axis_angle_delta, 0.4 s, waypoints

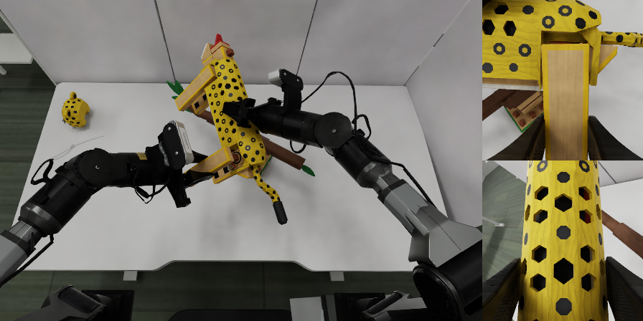R 382 -2 308, 50 75 -43, 32 -63 -71, 62. L 262 68 280, 32 -71 -63, -94 -34 -10, 31. Camera 4 -2 856, 43 -1 -90, 2 -100 2

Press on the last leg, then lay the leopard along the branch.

right gripper: 2.1
left position: 0.4 -0.6 -0.2; rotation: -0.44 -0.90 0.00 1.2; gripper: 0.0
